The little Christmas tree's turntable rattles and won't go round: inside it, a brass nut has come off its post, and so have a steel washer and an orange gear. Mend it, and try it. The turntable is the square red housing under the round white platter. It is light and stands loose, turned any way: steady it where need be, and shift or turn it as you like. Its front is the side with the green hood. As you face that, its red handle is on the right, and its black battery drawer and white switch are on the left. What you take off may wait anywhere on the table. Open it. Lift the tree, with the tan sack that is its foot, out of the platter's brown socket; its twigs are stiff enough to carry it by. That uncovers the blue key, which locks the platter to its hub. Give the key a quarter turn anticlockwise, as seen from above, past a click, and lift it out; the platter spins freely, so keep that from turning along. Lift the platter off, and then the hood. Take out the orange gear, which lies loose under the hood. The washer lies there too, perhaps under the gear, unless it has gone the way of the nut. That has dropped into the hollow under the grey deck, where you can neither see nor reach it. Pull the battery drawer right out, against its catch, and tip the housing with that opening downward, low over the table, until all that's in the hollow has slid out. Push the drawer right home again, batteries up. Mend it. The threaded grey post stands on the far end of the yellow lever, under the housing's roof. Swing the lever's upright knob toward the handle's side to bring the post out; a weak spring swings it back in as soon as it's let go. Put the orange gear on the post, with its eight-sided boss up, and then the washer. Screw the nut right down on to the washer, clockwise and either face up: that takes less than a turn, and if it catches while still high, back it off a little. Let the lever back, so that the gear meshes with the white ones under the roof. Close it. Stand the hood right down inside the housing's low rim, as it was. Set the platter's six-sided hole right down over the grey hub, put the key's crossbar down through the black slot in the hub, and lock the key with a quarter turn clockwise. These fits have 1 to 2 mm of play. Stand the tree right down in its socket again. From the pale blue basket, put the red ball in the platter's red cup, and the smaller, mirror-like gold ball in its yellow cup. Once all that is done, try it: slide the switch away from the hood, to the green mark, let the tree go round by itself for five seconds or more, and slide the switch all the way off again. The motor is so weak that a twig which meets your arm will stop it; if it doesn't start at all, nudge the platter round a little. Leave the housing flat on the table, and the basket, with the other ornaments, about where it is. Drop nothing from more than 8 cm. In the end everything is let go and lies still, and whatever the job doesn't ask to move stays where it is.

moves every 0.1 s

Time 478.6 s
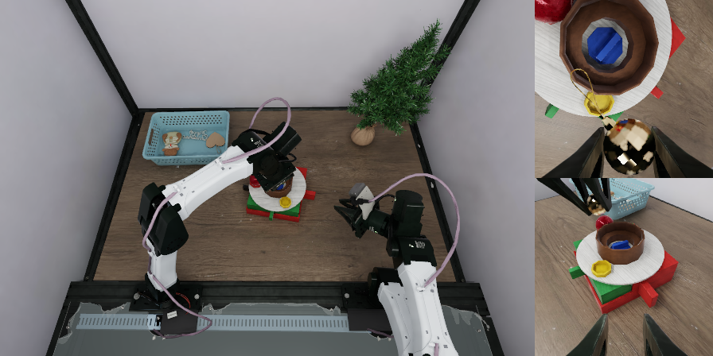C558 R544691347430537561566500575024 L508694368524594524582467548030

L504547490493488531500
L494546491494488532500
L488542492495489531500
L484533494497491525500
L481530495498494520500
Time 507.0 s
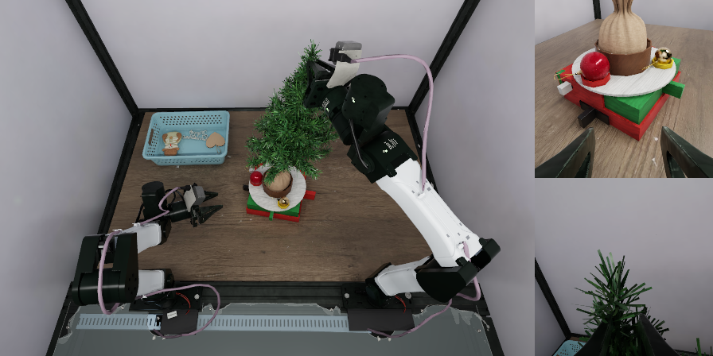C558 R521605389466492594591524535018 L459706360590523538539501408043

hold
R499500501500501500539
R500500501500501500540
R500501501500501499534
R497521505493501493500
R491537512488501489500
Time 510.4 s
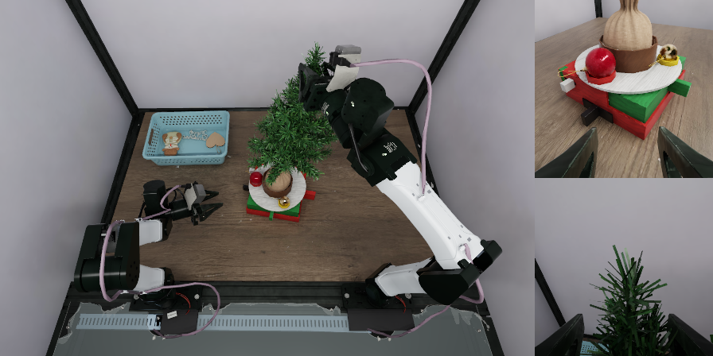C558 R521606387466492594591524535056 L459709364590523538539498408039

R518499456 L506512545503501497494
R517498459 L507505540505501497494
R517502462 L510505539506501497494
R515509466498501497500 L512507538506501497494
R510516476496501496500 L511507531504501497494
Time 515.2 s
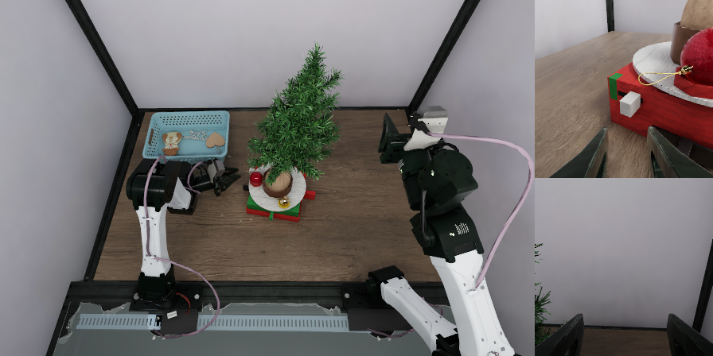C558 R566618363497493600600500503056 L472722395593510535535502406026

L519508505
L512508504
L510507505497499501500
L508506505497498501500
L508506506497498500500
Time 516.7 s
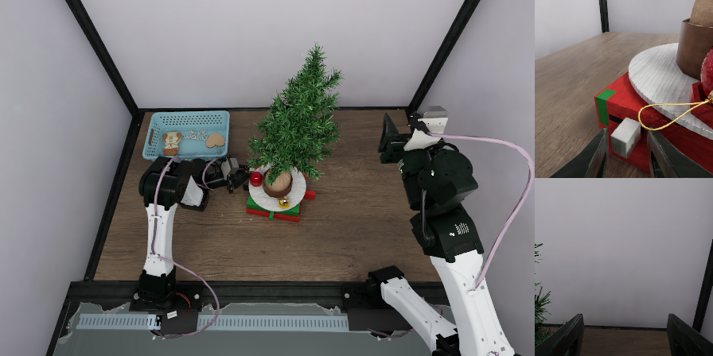C558 R566618363497493600600500503056 L482724398594510533533503406026

L499504501497499500500
L499504501497499500500
L499504501497499500500
L499503501
L499502501
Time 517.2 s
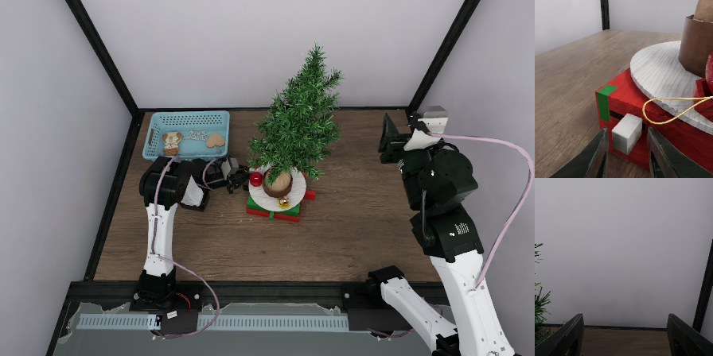C558 R566618363497493600600500503056 L482725398594511533534500406026

hold
hold
hold
L500499500500500500495
L500499500500500500495
L500500500500500500495
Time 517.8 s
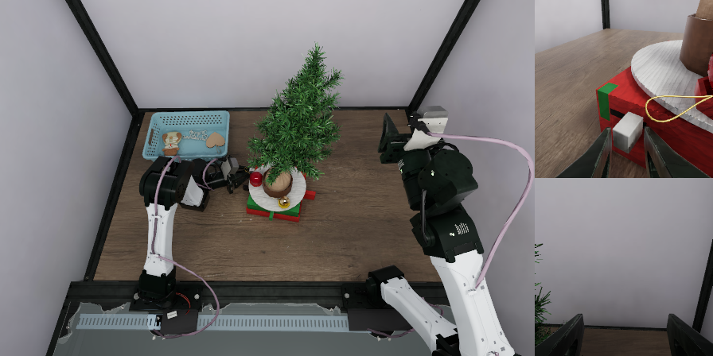C558 R566618363497493600600500503056 L482725398594511533534500406021

L500499500501500500495
L500499500501500500495
L500499500501500500495
L500499499501500500495
L500499499501500500495
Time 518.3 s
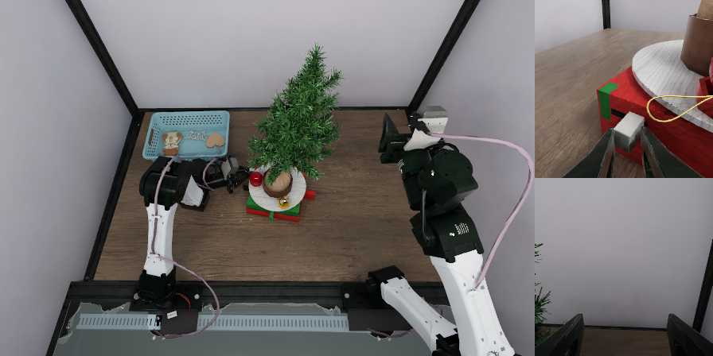C558 R566618363497493600600500503056 L482725398593511534534500406017

L500499499501500500495
L500499499501500500508
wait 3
L501499502
L501499505
L502499508
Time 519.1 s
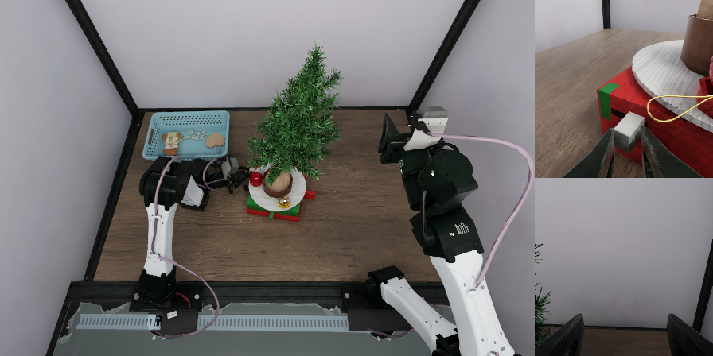C558 R566618363497493600600500503056 L482725398593511534534500406017

L502499510
L503499512
L503499512
L502499510
L502499507
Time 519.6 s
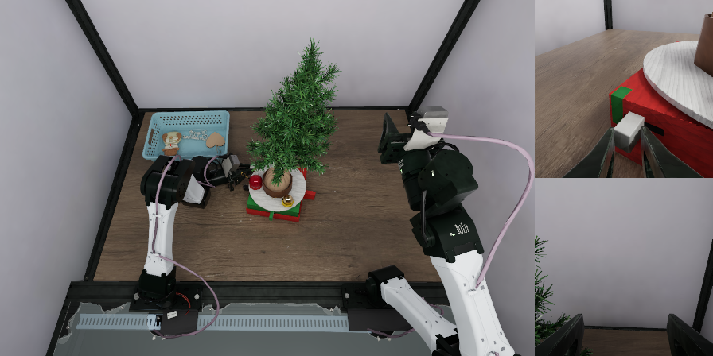C558 R566618363497493600600500503056 L482725401593511534534500406017

L501499505
L501499504
L501499504
L501499504
L501499504
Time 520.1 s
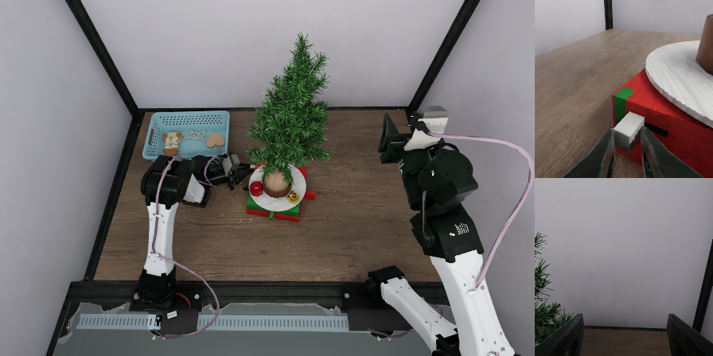C558 R566618363497493600600500503056 L482725402594511534534500406017

L501499502
L500499502
hold
hold
hold
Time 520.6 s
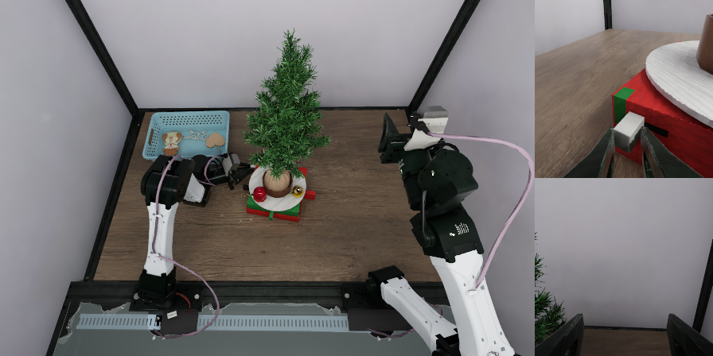C558 R566618363497493600600500503056 L482725402594511533534500406017

hold
hold
hold
hold
hold
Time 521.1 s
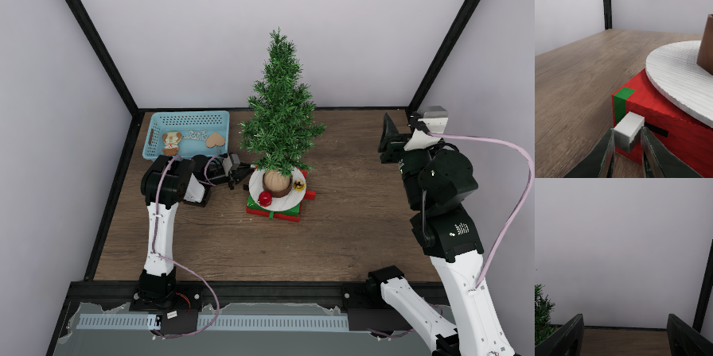C558 R566618363497493600600500503056 L482725402594511533534500406017

hold
hold
hold
hold
hold
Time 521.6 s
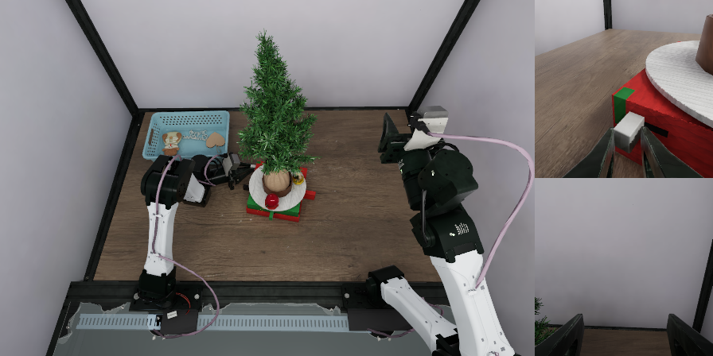C558 R566618363497493600600500503056 L482725402594511533534500406017

hold
hold
hold
hold
hold
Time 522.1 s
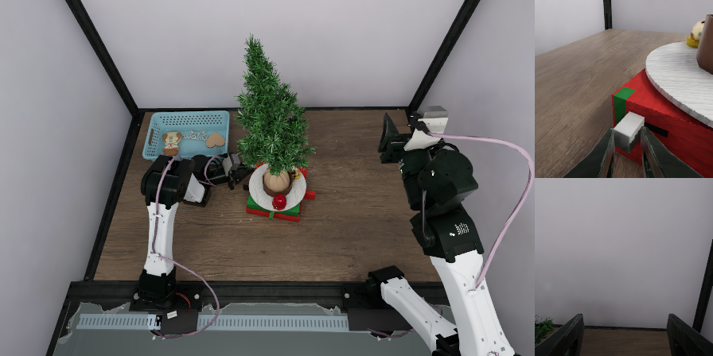C558 R566618363497493600600500503056 L482725402594511533534500406017

hold
hold
hold
hold
hold
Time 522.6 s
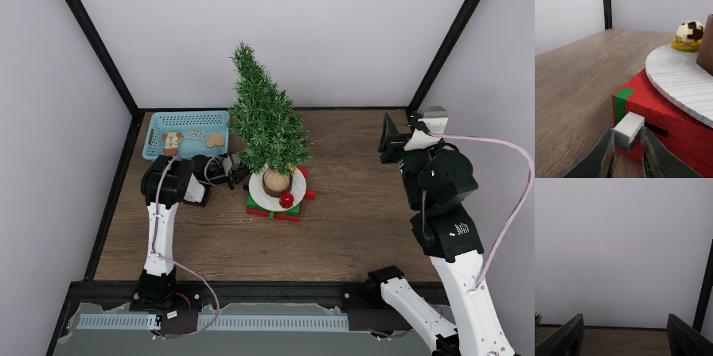C558 R566618363497493600600500503056 L482725402594511533534500406017

hold
hold
hold
hold
hold
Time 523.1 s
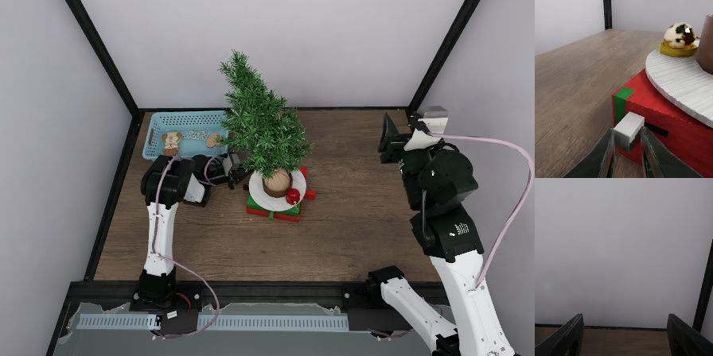C558 R566618363497493600600500503056 L482725402594511533534500406017

hold
hold
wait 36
L500500498
L499500495
L499500493
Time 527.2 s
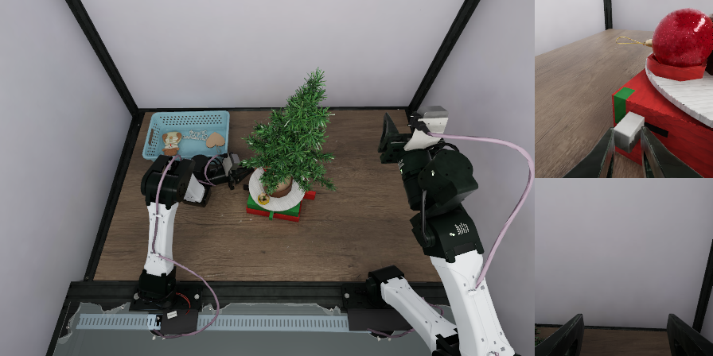C558 R566618363497493600600500503056 L482725402594511534534500406017

L498500490
L498500488
L497500485
L497500482
L497501479
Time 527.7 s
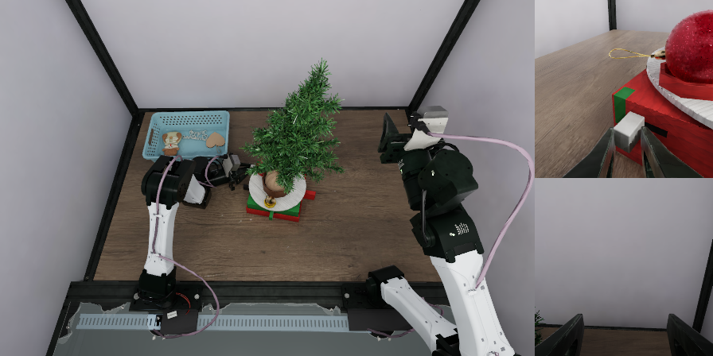C558 R566618363497493600600500503056 L482725402593510536536501407018

L499501480498504500500
L499501481498504501500
L500501483498505501500
L500501483498505501500
L500501483497505501500
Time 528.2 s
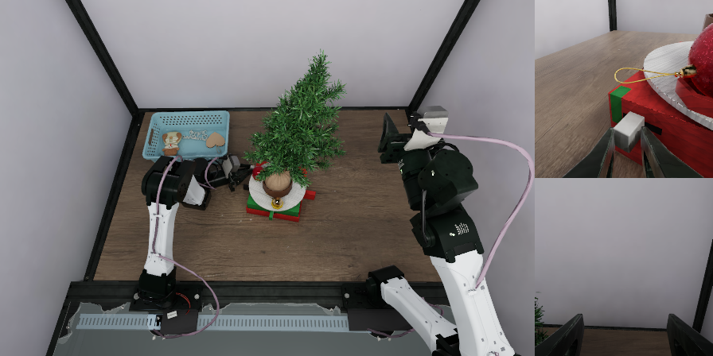C558 R566618363497493600600500503056 L482725401592510537537502407018

L500501483497505501500
L500501484498505501500
L500501488498504500500
L501501492498504500500
L501501494499504500500
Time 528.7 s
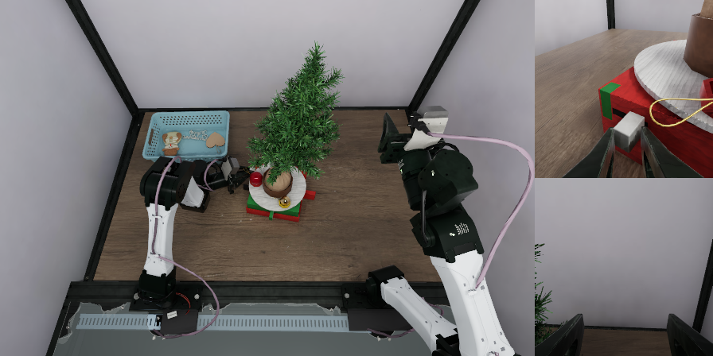C558 R566618363497493600600500503056 L482725399592511537537501407018

L501501494499504500500
L502501494499504500500
L502501494499503500500
L502501495499503500500
L502501495
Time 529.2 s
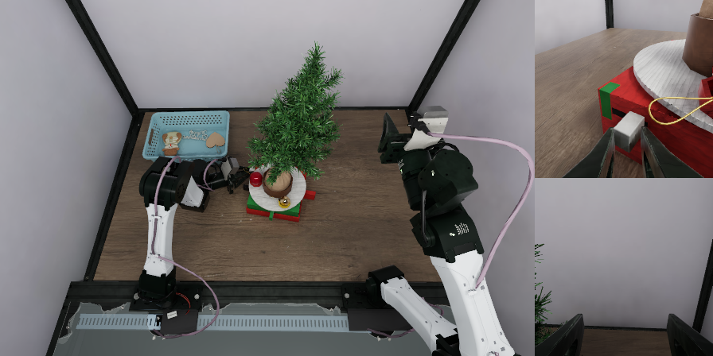C558 R566618363497493600600500503056 L481725398593511536536501407017

L502501495
L502501496
L502501497
L501501498
hold
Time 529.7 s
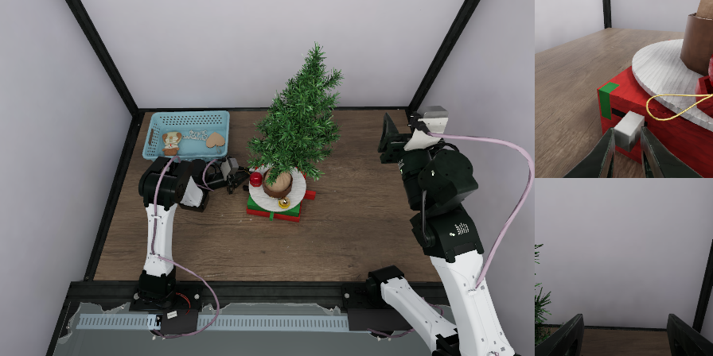C558 R566618363497493600600500503056 L481725398593511534535500406017

hold
hold
L500500499500500500514
L500500499500500500509
L500500500500499500505
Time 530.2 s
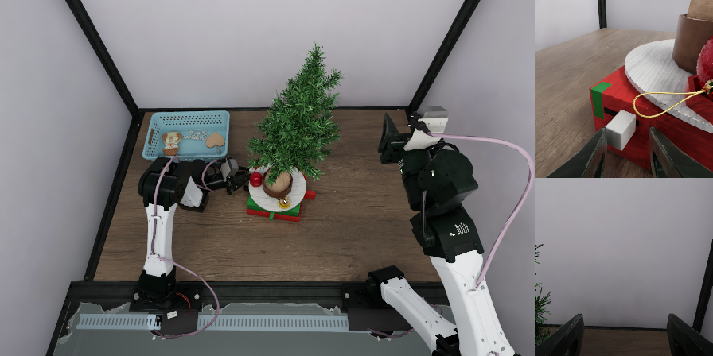C558 R566618363497493600600500503056 L481725397594511532532500405027

L500500505
L500500504
L500500504
L500500504
L500500504
L500500504
L500500504
L499500504
L499500503
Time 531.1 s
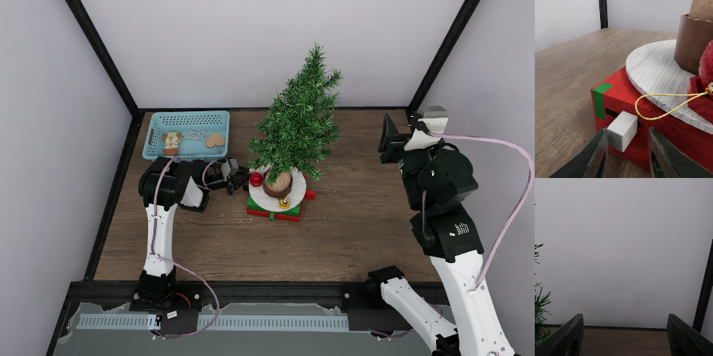C558 R566618363497493600600500503056 L481725397594511533533500406026

L499500503
L499500502
hold
hold
L490500498
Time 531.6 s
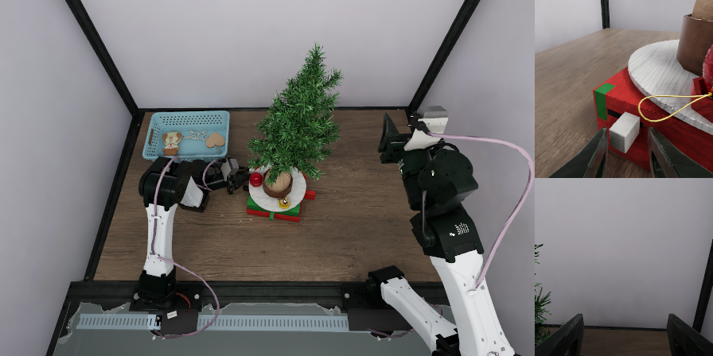C558 R566618363497493600600500503056 L482725397593511534534500406026

L481499494
L473498490
L468495489
L470489487501502501500
L474486484502503502500
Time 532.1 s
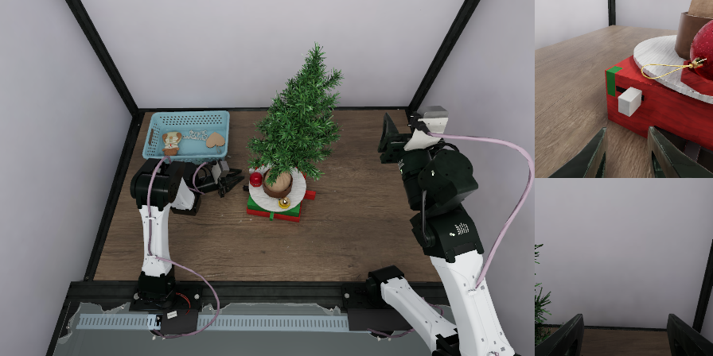C558 R566618363497493600600500503056 L473724395592512537537499407026

L476481477500504504500
L475480472498504506500
L474482470495504507500
L475485469494504508500
L483498476492504506500
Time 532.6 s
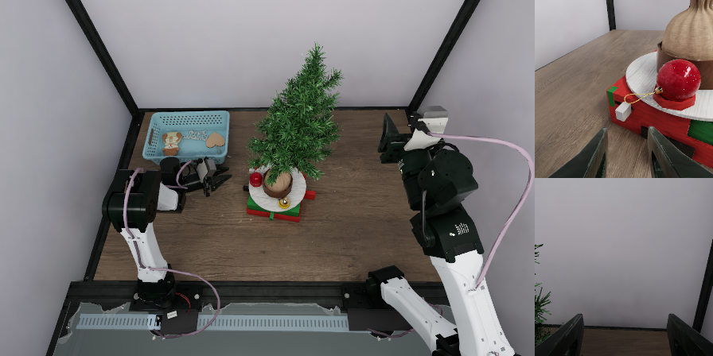C558 R566618363497493600600500503056 L464711388591516538537508407026

L491511480490504503500
L497519485489504501500
L498520487490503500500
L498515489492503499500
L498513491494503499500
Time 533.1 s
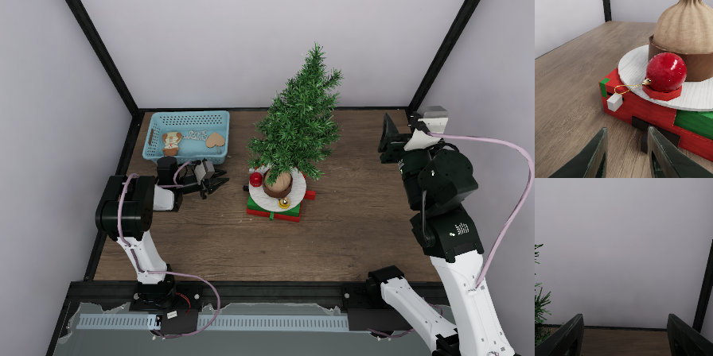C558 R566618363497493600600500503056 L463712385591521535535504407026

L498510493495503499500
L498508495496502499500
L500506497497501499500
L500502499
hold
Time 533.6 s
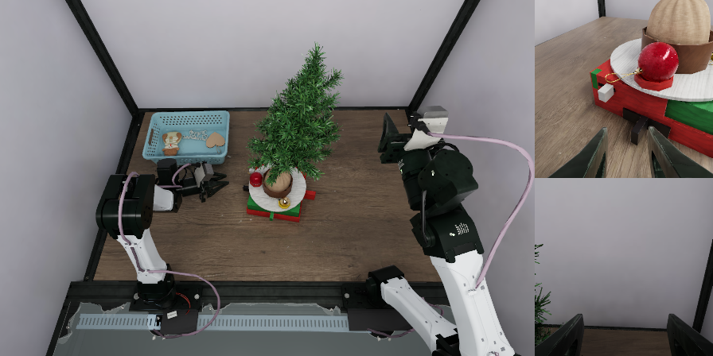C558 R566618363497493600600500503056 L462715384592522533533500406026

hold
hold
hold
hold
hold
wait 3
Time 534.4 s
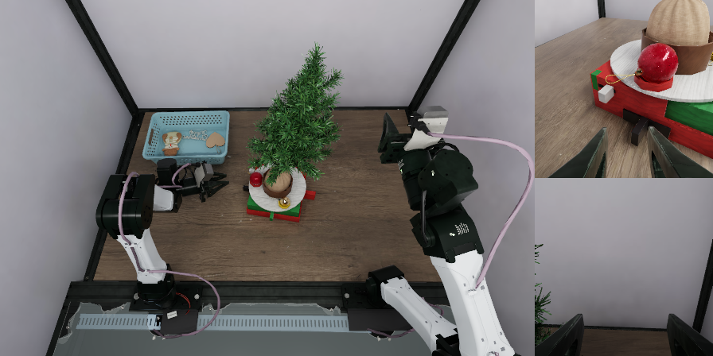C558 R566618363497493600600500503056 L462714384592521533533500406026

hold
hold
hold
hold
hold
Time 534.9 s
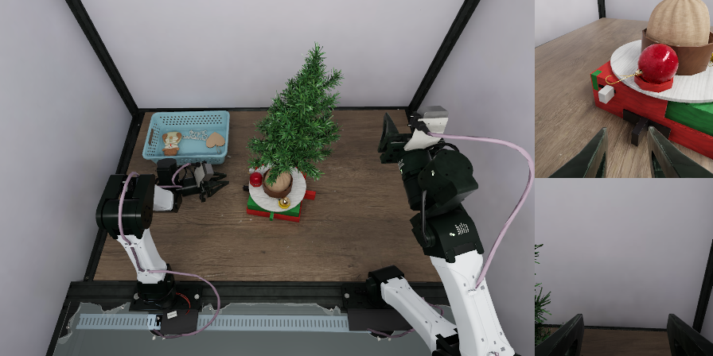C558 R566618363497493600600500503056 L462714384592521533533500406026

done
